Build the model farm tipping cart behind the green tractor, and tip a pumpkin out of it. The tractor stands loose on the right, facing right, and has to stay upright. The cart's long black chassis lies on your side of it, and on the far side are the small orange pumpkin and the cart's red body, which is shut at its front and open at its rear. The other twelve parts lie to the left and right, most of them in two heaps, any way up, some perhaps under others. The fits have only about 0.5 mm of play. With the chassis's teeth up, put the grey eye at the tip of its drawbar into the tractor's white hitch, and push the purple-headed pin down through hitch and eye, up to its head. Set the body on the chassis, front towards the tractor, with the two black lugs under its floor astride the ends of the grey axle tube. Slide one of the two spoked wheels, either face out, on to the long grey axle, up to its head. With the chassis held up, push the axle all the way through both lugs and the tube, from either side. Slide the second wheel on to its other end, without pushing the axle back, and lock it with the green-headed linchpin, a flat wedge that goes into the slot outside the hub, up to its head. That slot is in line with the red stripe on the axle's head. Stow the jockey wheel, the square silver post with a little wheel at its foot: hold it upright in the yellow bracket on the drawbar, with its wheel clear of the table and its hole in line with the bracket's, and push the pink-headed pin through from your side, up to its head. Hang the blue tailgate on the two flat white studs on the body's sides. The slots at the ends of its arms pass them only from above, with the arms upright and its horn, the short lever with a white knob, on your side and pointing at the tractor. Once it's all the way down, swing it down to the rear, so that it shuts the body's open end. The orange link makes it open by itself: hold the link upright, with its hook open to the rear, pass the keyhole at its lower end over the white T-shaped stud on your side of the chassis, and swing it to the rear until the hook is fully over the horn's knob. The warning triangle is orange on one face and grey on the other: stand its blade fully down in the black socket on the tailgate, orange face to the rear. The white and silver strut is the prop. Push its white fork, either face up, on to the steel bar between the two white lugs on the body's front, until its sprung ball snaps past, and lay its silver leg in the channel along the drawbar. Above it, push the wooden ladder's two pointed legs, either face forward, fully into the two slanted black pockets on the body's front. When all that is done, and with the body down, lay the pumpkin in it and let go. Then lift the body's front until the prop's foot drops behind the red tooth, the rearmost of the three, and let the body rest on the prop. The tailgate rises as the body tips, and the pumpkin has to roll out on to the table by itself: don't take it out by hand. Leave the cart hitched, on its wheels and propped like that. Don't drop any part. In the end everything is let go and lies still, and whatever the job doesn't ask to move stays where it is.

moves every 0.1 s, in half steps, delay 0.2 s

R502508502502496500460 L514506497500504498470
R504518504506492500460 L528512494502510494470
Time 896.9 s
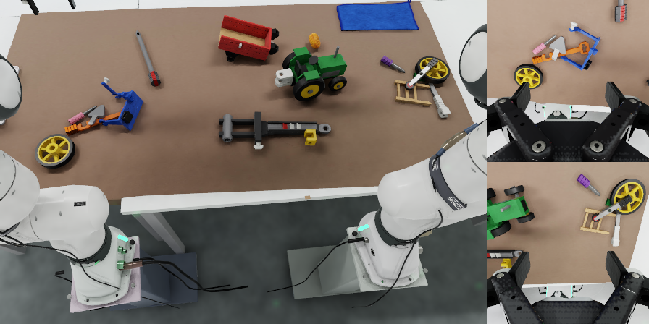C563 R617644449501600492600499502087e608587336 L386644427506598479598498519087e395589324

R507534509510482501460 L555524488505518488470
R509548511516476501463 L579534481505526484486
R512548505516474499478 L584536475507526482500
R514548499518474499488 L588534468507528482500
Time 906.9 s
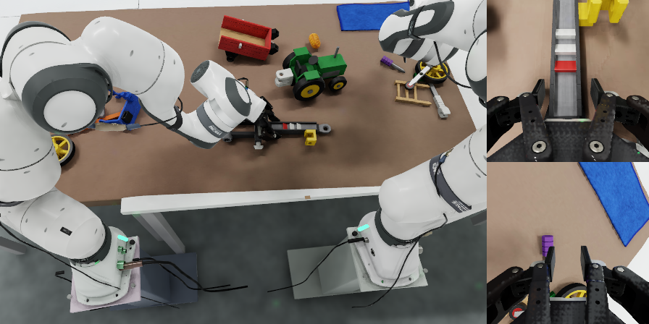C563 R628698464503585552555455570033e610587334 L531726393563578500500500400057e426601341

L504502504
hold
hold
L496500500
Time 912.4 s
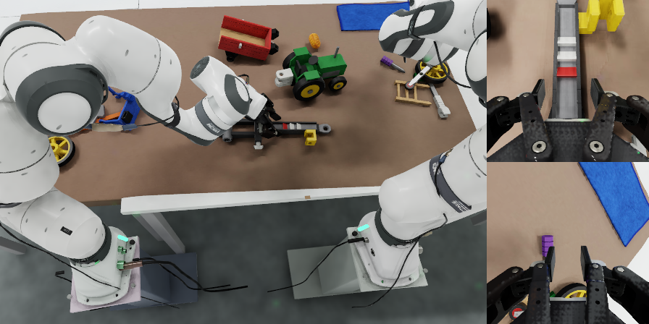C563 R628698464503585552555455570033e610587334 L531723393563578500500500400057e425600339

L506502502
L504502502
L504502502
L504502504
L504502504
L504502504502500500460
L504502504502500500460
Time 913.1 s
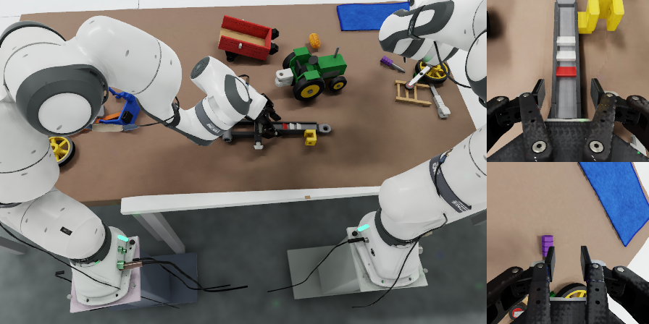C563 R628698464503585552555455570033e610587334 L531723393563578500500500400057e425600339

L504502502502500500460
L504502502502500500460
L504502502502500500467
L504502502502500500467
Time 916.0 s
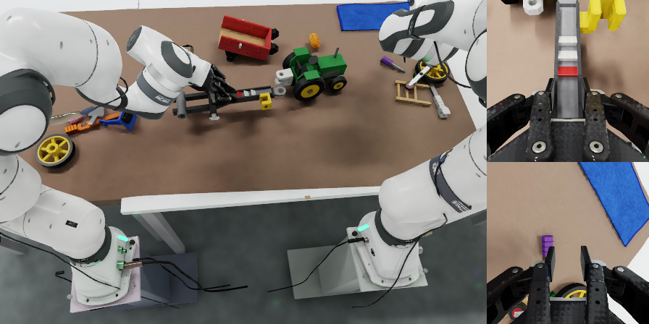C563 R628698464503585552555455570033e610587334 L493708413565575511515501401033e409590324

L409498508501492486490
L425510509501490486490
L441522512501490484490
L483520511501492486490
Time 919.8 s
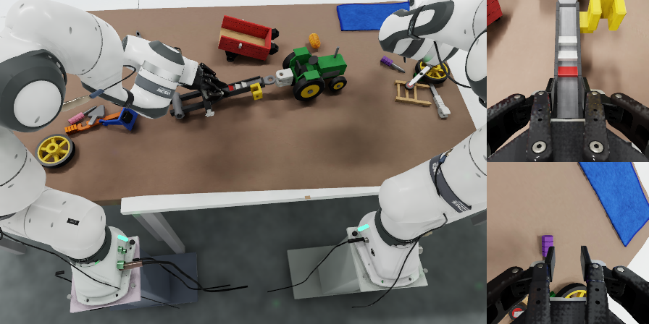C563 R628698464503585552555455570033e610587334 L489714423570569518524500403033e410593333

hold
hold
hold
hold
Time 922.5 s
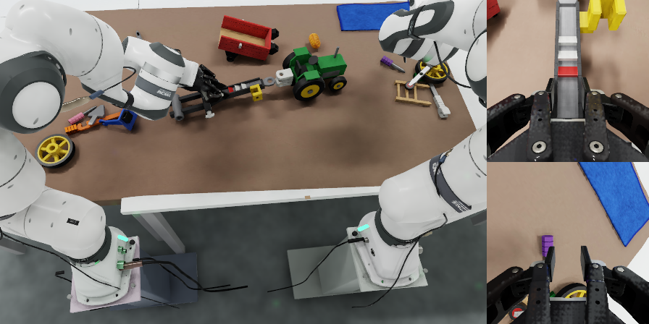C563 R628698464503585552555455570033e610587334 L488715422569570517525499403033e410593333

L508500503502498500490
L512500505
L516500505
L520498507
L523498510
L529498514
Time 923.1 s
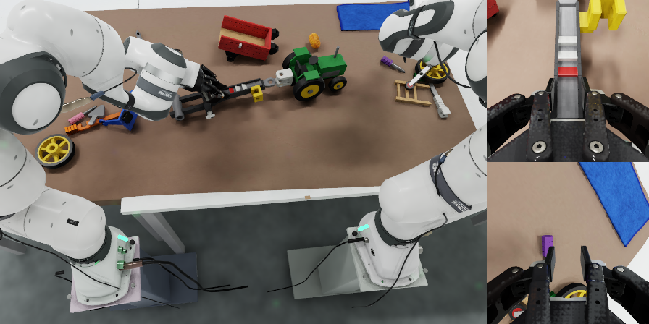C563 R628698464503585552555455570033e610587334 L489715421568571518525500403033e411593332

L535498518
L541498521
L543500523
L538506525
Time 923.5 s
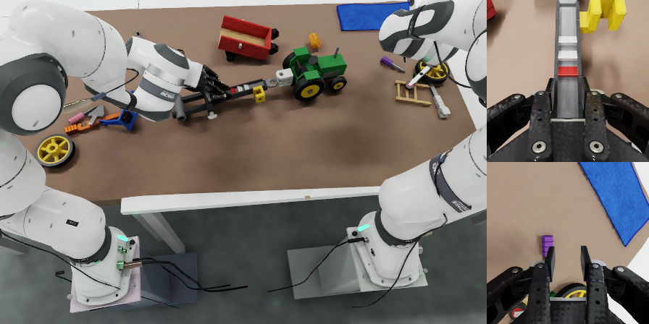C563 R628698464503585552555455570033e610587334 L491714421568571518525501403033e411593332

L536510526
L536516526
L534518526
L532522526500498494490
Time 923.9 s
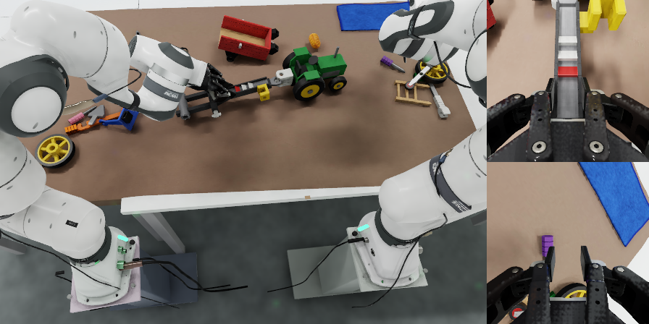C563 R628698464503585552555455570033e610587334 L494712421568571519525501403033e412593332

L528526526501498492490
L524526526501498490490
L522524526503498490490
L522520526503498490490
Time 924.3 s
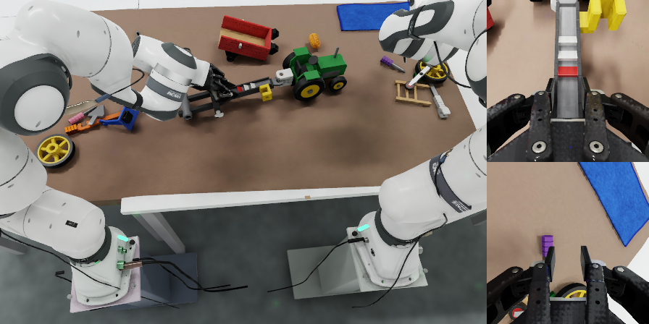C563 R628698464503585552555455570033e610587334 L496714421569570518525500403033e412593333

L522516526503500492490
L522512527503500492490
L522512527503500492490
L519512523503500492490
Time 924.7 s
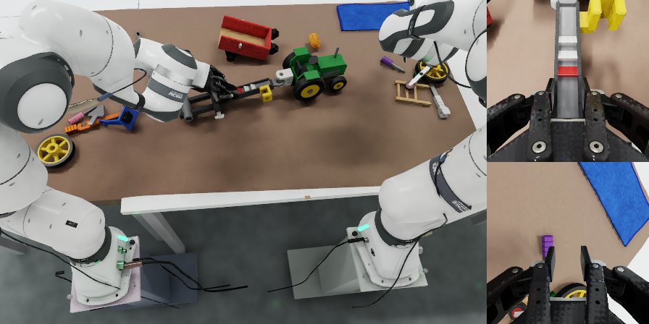C563 R628698464503585552555455570033e610587334 L496715421569570518526500403033e413594335

L513514515
L505510508
hold
hold
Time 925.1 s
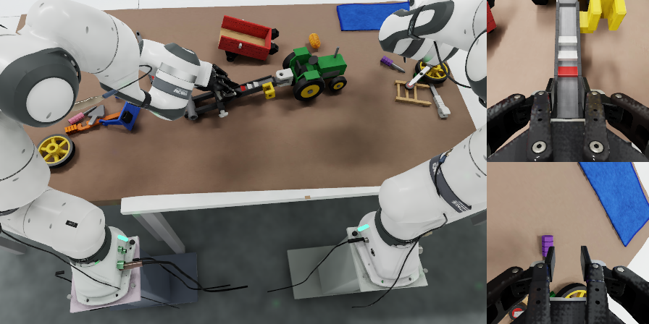C563 R628698464503585552555455570033e610587334 L499716424571567520526500404033e414596338

hold
L500500496
L500500496
L500502496
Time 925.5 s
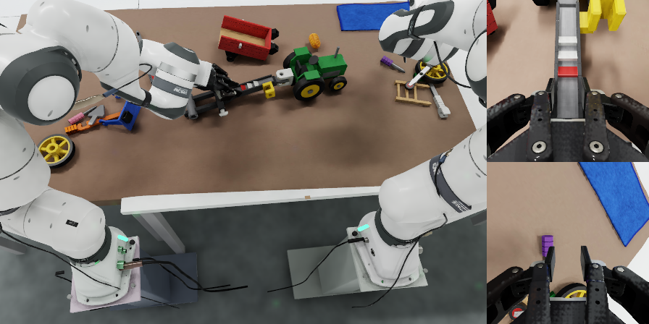C563 R628698464503585552555455570033e610587334 L499716425572567520526500403033e414596338

L500502496
L500502496
L500502496
L500502496
R500502500496498502514 L500502496500500502520
R500504500490496503514 L500502496500500502520
R502508502480490507512 L500502496500500502520
R506510504471486510500 L498502496500500502515
R509512509463484514500 L492502501
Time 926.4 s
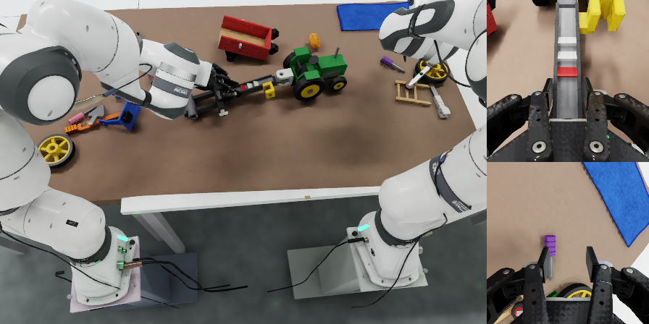C563 R627699463502587549555458572046e610587334 L499716425572567519526500403044e414596338

R511516515459482515500 L490502503
R511522521457482515500 L490496503
R510528527457480515500 L492490503
R510532531457480517500 L492472501
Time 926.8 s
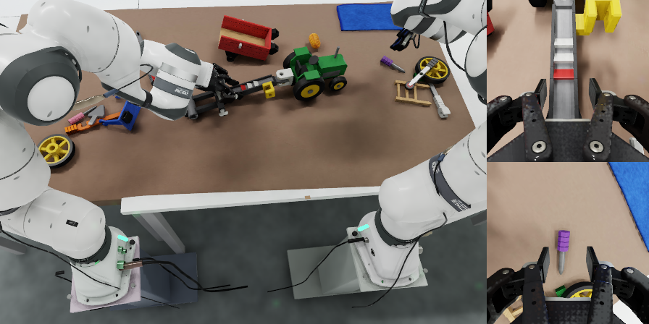C563 R627699461491596528551480584046e610588338 L499716424572567519525501403053e414596338

R508534531457478519500 L494454502
R508534533457478519500 L492432501
R508534533459478519500 L490414499
R506532534463482520500 L476414498502506506505
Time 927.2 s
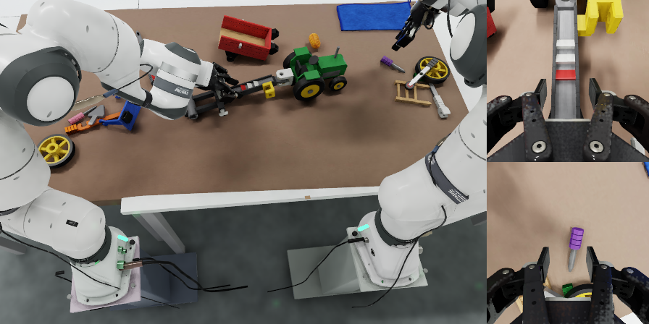C563 R628701461482598507544502590046e610592349 L500715425572567520526501403053e414595338

R504530534467482520500 L464422498503514510505
R502526532475486516500 L440448498505524516500
R500522530479486515500 L420472497507532522500
R496518528485490513500 L404490498506538526500
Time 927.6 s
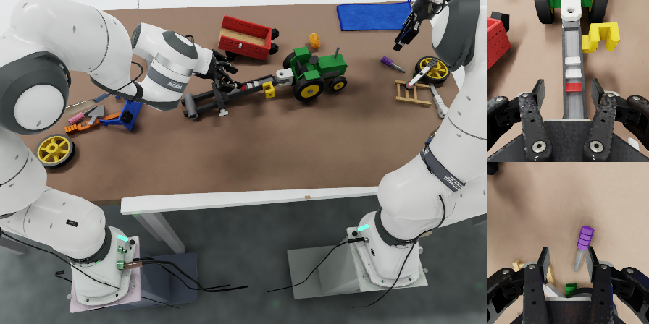C563 R630703461475595484536524590046e611599363 L499704428570568520522505403058e412593333

R492514524489492513500 L398498497506542528500
R491512521495494510500 L400498498506544528500
R491510519499494508500 L404494502506544526500
R491508517502496506500 L407490506506546526500
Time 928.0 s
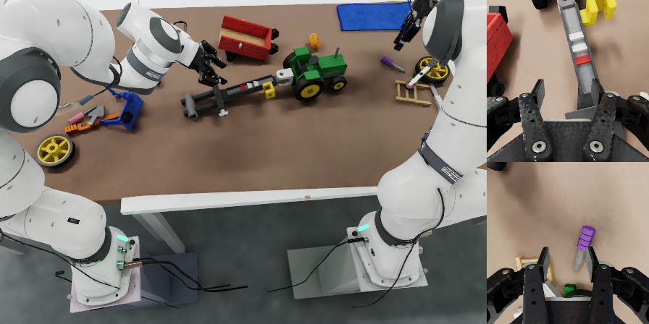C563 R630705463472592474531534589046e613606371 L486704430565576511502512401058e408592332

R489506515502496506500 L409492508508550525500
R489506513502498506500 L407494512506552524500
R493508512502498506500 L407498514506552524500
R495510508 L407504518504552524500
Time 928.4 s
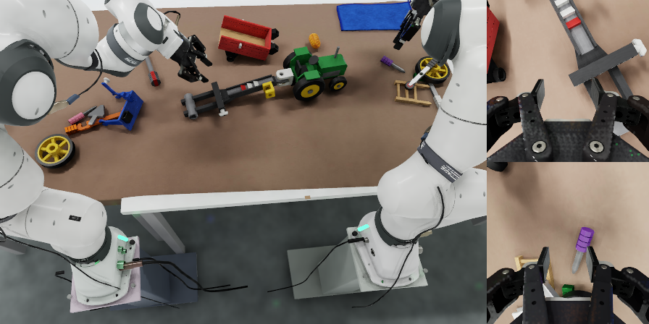C563 R630705464470592473529535589046e613608373 L472704432555583499475516404058e406592333

R500506504 L408508522503552522500
L408512524501554522500
L406514526499554520500
R498496500 L404514528499554520500
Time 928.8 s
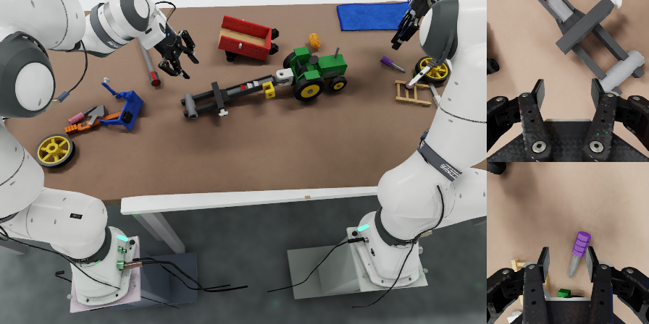C563 R629706465469591474528535589046e613609374 L461703434547588491453516413058e404593336

R498496500 L404512528497554520500
L402510528497554520500
L406508526495552518500
L427506519495538516500
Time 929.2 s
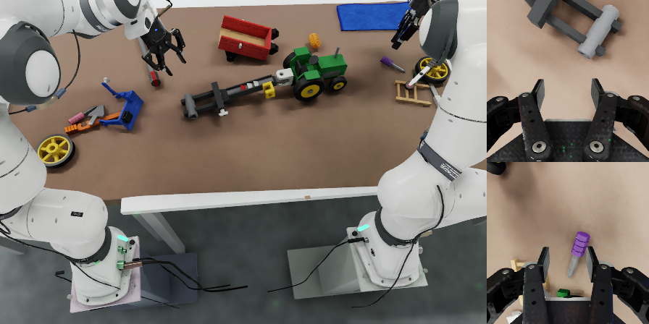C563 R629706465469591474528535589046e614609375 L448705437536591481431513429058e403596342

L433506518493534514500
L439506514493530514500
L441504512495528514500
L443502512495524514500
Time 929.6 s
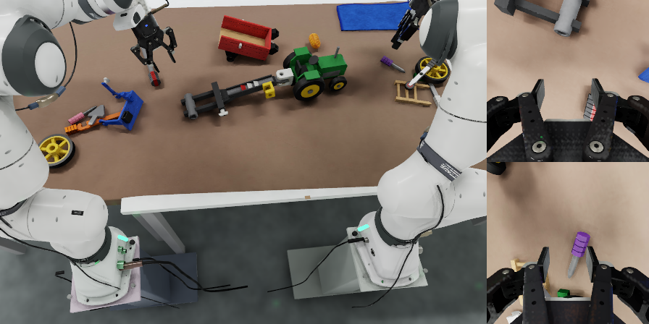C563 R629706465469591474528535589046e614609375 L439706440527592473416509446058e402599348

L447500511495520512500
L451498507495518512500
L458498505495514512500
L460498503495512512500
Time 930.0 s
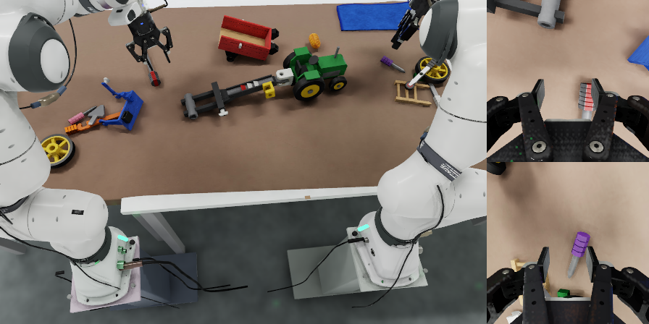C563 R629706465469591474528535589046e614609375 L435707442523593470411507454058e401601351

L460500503495512512500
L460500503495512512500
L460500503495512512500
L460498503495510512500e485510515
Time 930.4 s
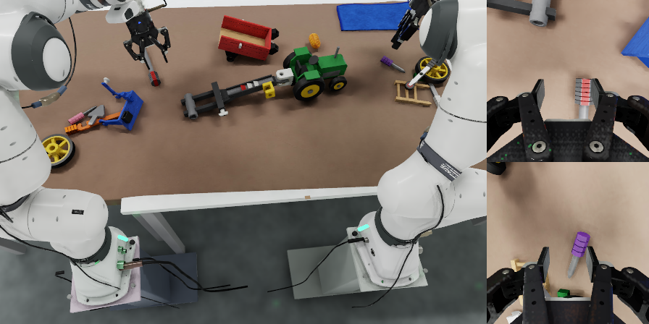C563 R629706465469591474528535589046e614609375 L432707442521592468409506459058e401602353

L464498504495508510500e485508513
L470496502497506510500
L472496500497504510500
L476496498497504510500
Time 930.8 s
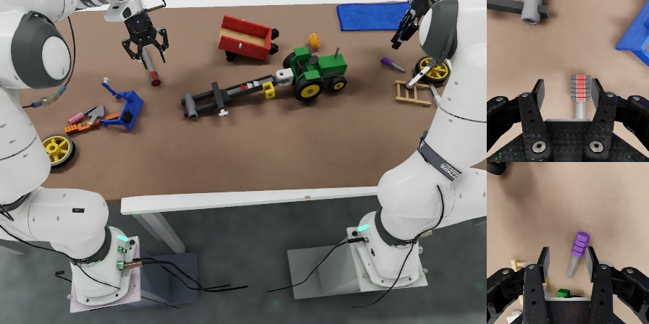C563 R629706465469591474528535589046e614609375 L430707443519592467407505462058e400603354

L478496497497504510500
L478496497497504510500
L482496499497502508500
L488498501
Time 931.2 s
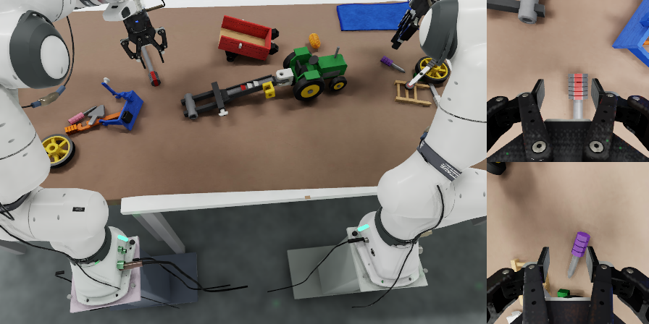C563 R629706465469591474528535589046e614609374 L429707443516593466407503464058e400603354

L494500502
hold
hold
hold
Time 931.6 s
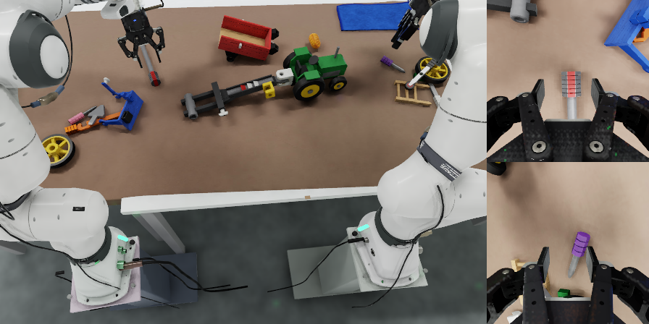C563 R629706465469591474528535589046e614609374 L427707443514593465406502465058e399604355

hold
hold
hold
hold
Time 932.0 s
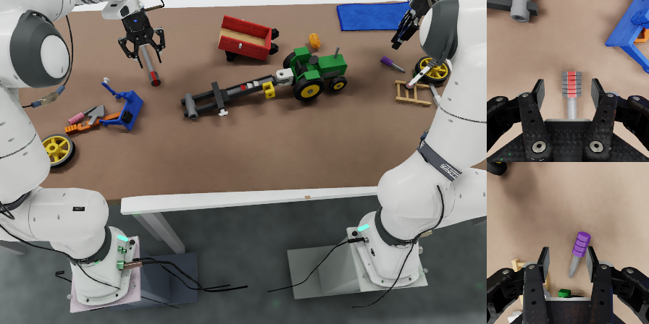C563 R629706465469591474528536589046e614609374 L427707443514593465407501464058e399604355

R500504500498502494500
R502508500497504490500
R502516498491506477500
R504524498488508467500
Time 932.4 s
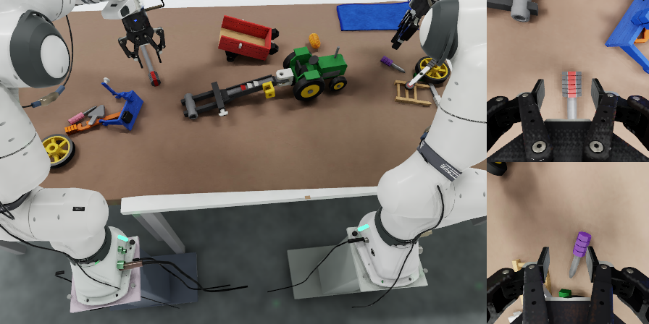C563 R629706465469591473530536588046e613609374 L427707443514593465407501464058e399604355

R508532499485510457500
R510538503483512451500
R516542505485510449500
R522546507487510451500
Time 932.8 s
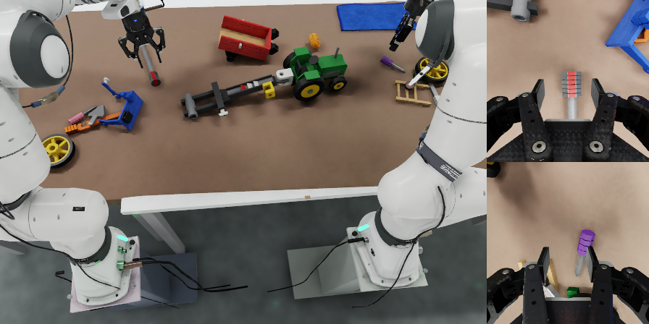C563 R628708463478592469539537584046e611609375 L427707443514593465407501464058e399604355

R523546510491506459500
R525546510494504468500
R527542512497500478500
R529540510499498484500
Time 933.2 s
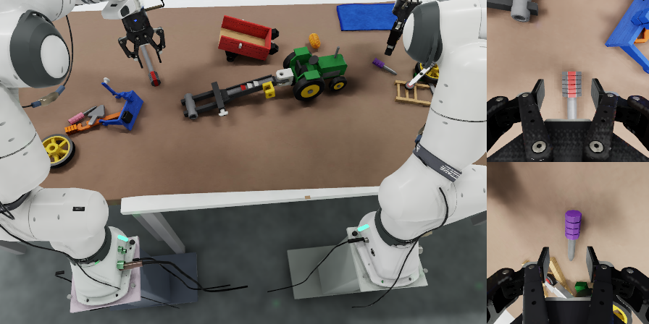C563 R627713462494593463552534578046e606610376 L427707443514593465407501464058e399604355

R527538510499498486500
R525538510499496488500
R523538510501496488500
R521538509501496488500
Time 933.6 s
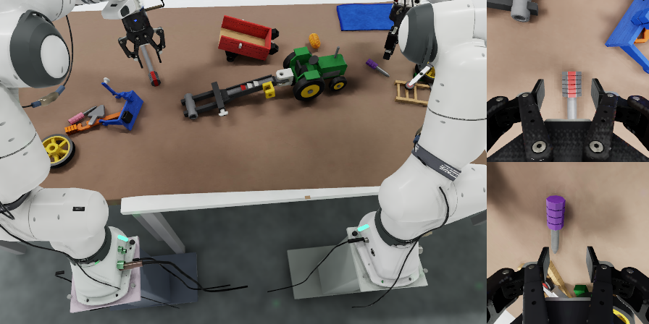C563 R628717462496593462554534577046e605612377 L427707443514593465407501464058e399604355

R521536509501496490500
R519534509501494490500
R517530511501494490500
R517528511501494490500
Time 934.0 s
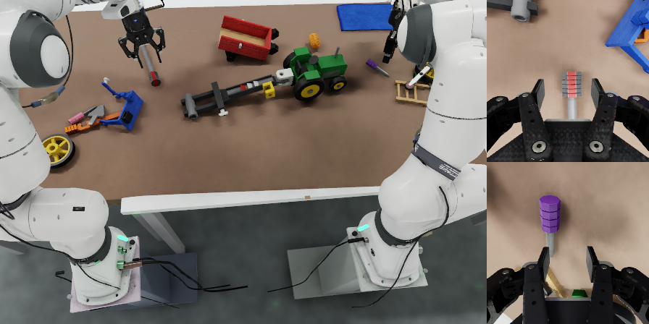C563 R628720461496593462554533577046e605612378 L427707443514593465407501464058e399604355

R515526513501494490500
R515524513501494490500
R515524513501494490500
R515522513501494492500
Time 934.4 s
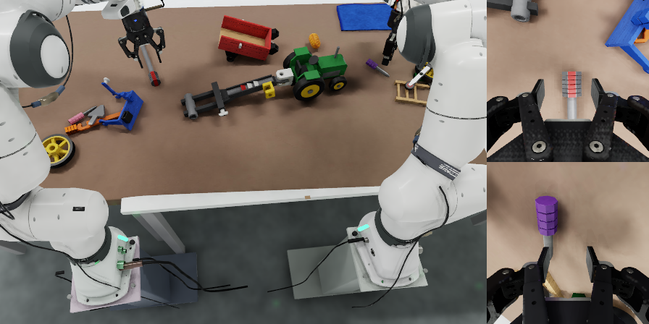C563 R628722461497593463554533577046e605613378 L427707443514593465407501464058e399604355

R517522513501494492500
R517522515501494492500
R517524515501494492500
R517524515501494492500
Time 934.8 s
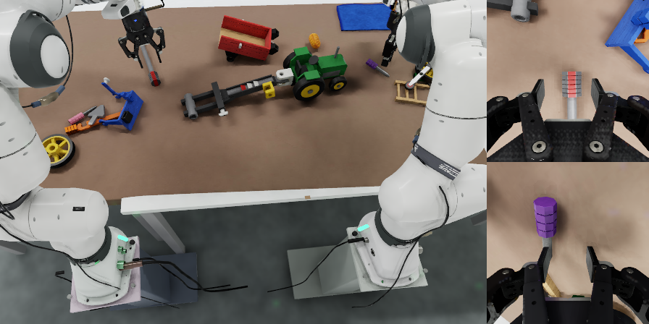C563 R628723461497593463554533577046e605613378 L427707443514593465407501464058e399604355

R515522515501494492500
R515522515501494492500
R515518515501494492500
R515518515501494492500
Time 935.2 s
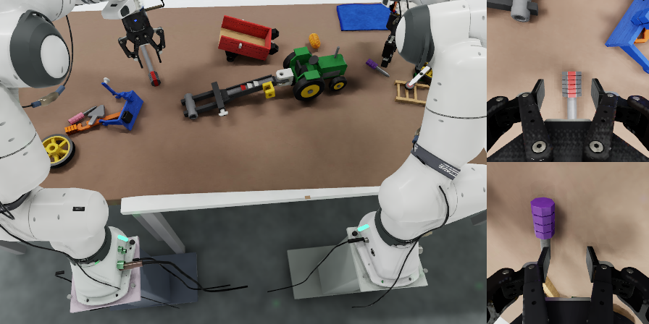C563 R628724461497593462554533577046e605613379 L427707443514593465407501464058e399604355

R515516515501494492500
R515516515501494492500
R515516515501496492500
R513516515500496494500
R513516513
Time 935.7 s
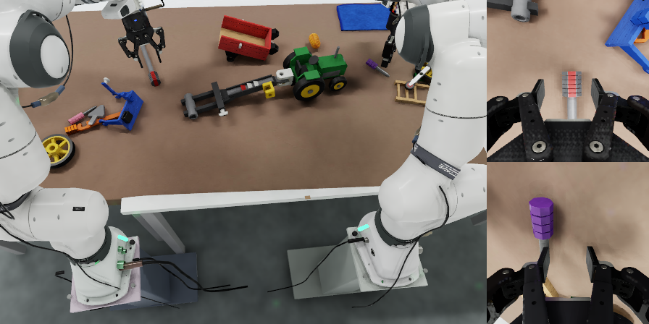C563 R629724461499593462554532578046e604613379 L427707443514593465407501464058e399604355

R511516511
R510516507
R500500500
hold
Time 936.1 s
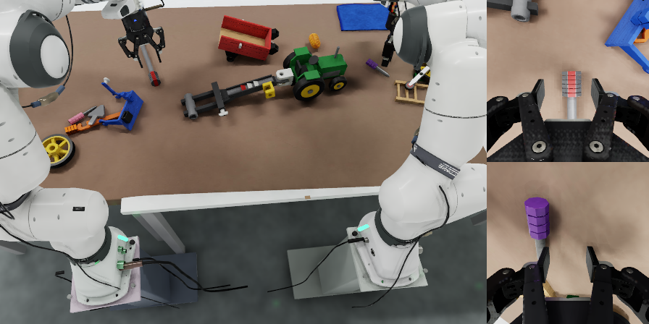C563 R629724462501593463553531579046e604614379 L427707443514593465407501464058e399604355

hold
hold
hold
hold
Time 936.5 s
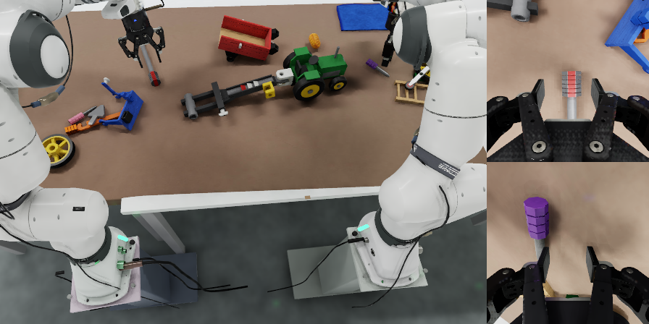C563 R629724462501593463553531579046e604614379 L427707443514593465407501464058e399604355

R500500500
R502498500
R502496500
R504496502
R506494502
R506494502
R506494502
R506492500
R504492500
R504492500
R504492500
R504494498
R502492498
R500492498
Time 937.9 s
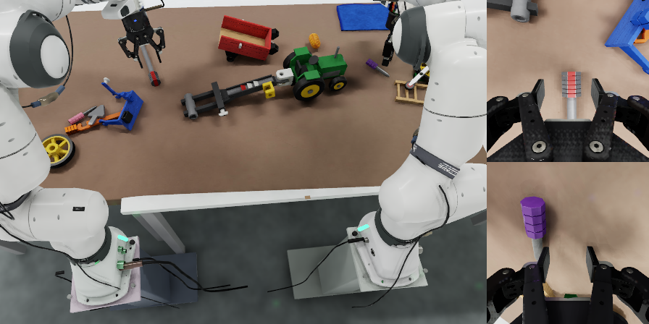C563 R630724463502593463554530579046e604614380 L427707443514593465407501464058e399604355

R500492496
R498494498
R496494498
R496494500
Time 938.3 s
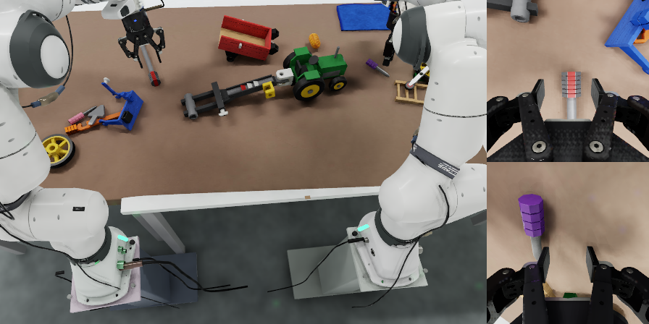C563 R631724463502593463554531578046e604615380 L427707443514593465407501464058e399604355

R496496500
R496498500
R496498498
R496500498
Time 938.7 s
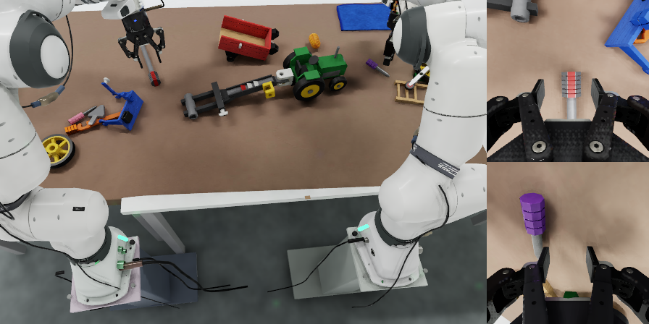C563 R630723463501593462554531578046e604615380 L427707443514593465407501464058e399604355

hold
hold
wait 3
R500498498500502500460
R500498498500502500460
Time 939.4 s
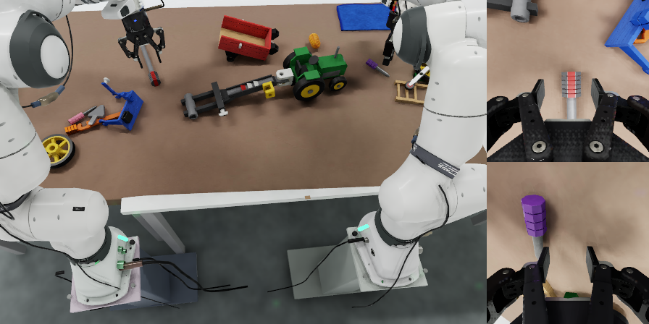C563 R630724463501593462554531578046e604615380 L427707443514593465407501464058e399604355

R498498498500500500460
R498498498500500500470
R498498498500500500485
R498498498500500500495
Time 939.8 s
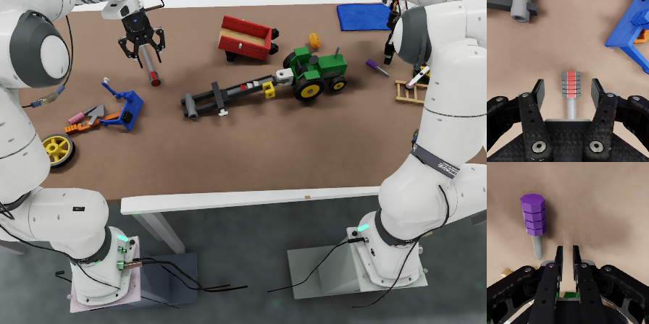C563 R630724463501593462554531578004e604615380 L427707443514593465407501464058e399604355

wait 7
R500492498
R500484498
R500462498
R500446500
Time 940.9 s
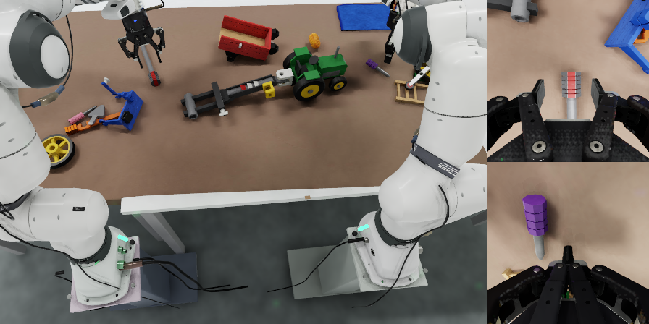C563 R630723463501593462554531578000e604614379 L427707443514593465407501464058e399604355

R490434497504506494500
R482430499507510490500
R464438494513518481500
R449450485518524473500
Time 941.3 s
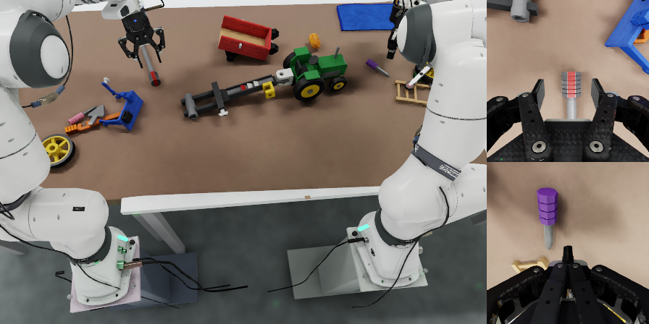C563 R630716462501593463555530578000e604611377 L427707443514593465407501464058e399604355

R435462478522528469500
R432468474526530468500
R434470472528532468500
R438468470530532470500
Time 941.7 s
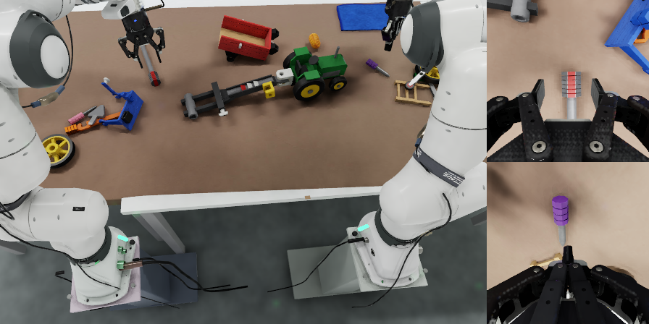C563 R623707462509595469567517573000e601604369 L427707443514593465407501464058e399604355

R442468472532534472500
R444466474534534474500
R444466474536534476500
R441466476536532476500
